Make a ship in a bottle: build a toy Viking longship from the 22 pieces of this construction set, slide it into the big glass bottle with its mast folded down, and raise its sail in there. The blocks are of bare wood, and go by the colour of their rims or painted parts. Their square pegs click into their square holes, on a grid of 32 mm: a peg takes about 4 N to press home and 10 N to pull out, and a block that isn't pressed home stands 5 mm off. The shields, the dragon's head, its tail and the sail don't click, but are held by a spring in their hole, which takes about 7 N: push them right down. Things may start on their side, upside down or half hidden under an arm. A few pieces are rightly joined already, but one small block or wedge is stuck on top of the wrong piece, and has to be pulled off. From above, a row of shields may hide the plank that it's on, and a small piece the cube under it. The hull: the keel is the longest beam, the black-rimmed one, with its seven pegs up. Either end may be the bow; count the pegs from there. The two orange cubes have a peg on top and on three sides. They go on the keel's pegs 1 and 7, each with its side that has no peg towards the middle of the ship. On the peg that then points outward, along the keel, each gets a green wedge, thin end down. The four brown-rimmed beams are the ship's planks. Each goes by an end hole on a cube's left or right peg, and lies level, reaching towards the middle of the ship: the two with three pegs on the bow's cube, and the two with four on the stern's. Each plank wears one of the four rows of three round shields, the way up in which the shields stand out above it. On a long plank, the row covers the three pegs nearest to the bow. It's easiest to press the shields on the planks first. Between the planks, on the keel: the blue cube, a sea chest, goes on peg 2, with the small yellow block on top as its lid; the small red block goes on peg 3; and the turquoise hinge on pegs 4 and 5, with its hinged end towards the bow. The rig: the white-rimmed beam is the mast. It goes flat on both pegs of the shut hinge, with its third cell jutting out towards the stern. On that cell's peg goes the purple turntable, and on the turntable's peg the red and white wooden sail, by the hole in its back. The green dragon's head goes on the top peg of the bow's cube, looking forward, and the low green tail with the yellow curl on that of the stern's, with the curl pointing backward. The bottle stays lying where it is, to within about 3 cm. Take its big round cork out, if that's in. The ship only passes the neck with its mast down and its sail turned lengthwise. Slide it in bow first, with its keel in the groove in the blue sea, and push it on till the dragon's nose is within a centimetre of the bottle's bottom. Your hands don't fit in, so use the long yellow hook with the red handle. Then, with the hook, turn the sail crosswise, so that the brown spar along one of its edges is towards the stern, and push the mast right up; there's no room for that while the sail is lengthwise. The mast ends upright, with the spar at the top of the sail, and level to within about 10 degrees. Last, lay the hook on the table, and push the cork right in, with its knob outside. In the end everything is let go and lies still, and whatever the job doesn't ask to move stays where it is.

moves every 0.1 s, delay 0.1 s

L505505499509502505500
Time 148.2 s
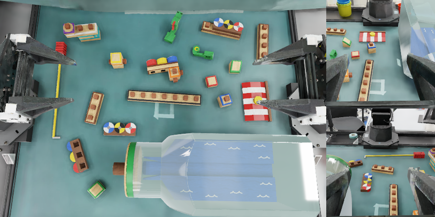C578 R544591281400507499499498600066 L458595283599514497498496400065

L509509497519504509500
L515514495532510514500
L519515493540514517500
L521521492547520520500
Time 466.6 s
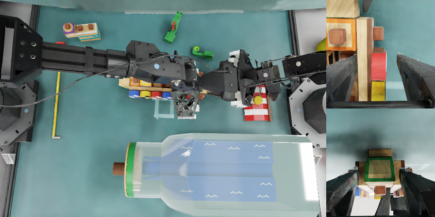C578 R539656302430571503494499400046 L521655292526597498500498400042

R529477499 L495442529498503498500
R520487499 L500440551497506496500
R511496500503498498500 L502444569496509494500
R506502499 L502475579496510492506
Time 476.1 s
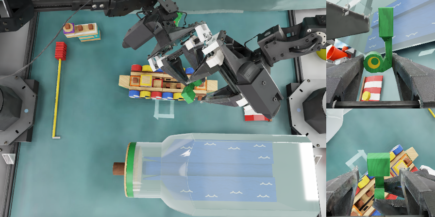C578 R517612282431569479436456563046 L518619291545529416427566484029

R490509497
R496504499
hold
hold
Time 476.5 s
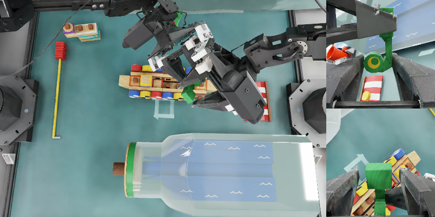C578 R515615281431569479436456563046 L518619291545529416427566484029

hold
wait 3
R500501500500500500460
R500500500500500500460
R500500500500500500469
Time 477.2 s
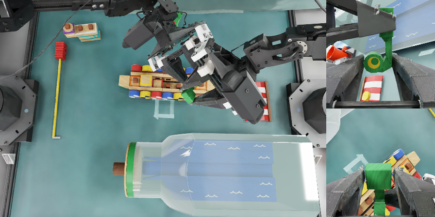C578 R515615281431569479436455563030 L518619291545529416427566484029

R500500501500500500474
R500500500500500500474
R500500500500500500474
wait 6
R500500500500500500514
R500500500500500500509
R500500500500500500507
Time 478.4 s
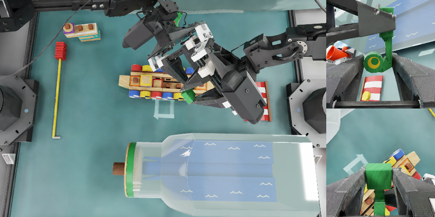C578 R515615281431569479436455563032 L518619291545529416427566484029

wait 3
R501499501
R502498501
R502498501
R502497501
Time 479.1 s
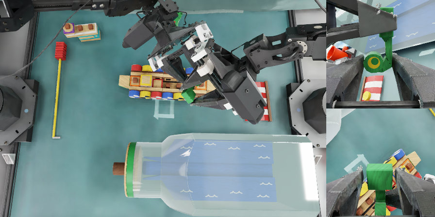C578 R515615281431569478436456563036 L518619291545529416427566484029

R502497502
R502498502
R501497502
R501497502
R501497501
R501498501
